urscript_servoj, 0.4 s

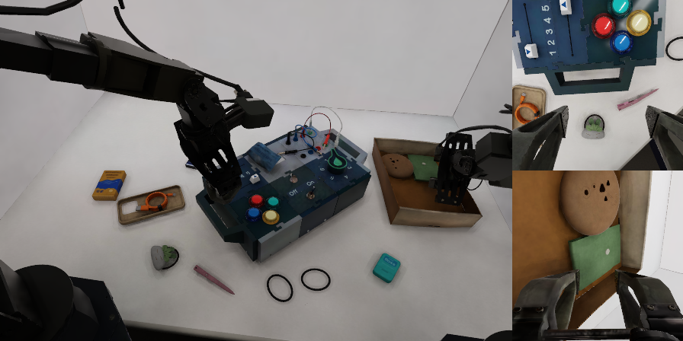R joints -10 28 35 -5 -18 91, 478 -363 47, 69 -8 -72, 72 -8 69, 39. L joints -38 -8 39 2 50 12, 243 107 190, 13 -9 -99, -81 -59 -5, 70. Camera -95 -9 586, 68 10 -72, 14 -99 0
servoj([-0.1750, 0.4943, 0.6037, -0.0842, -0.3145, 1.5949]) # right
rq_move(114) # right
servoj([-0.6556, -0.1433, 0.6765, 0.0315, 0.8753, 0.2159]) # left
rq_move(2) # left

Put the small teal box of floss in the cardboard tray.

servoj([-0.1778, 0.4932, 0.5984, -0.0771, -0.3134, 1.5895]) # right
rq_move(109) # right
